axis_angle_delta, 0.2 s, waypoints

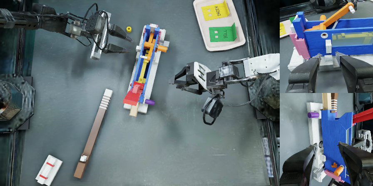R 11 -103 132, 1 78 -63, 18 62 76, 36. L 153 36 108, -23 -92 -30, -96 27 -7, 24. Camera -199 8 874, 24 0 -97, -4 -100 -1

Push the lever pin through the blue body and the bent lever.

right position: 1.1 -0.6 -0.3; rotation: 0.24 0.72 -0.65 12.4; gripper: 3.6
left gripper: 2.4
